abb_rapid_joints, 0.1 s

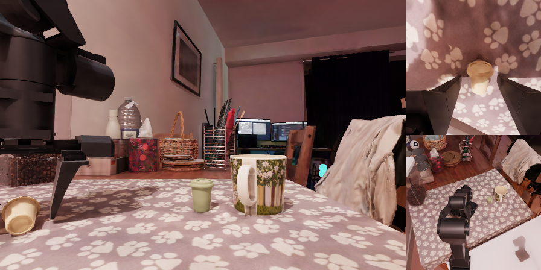R joints -29 94 50 -47 0 -65, 219 -124 23, -2 0 -100, 59 -81 -2, 54. Camera -43 -326 102, 100 -1 3, -1 -100 0
MoveAbsJ [-28.9,94.5,50.0,-46.7,0.4,-65.1], vmax, fine, tool0;
g_MoveTo 54.5;

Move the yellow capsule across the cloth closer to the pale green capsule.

MoveAbsJ [-28.8,95.1,49.8,-45.9,0.4,-65.1], vmax, fine, tool0;
g_MoveTo 17.4;
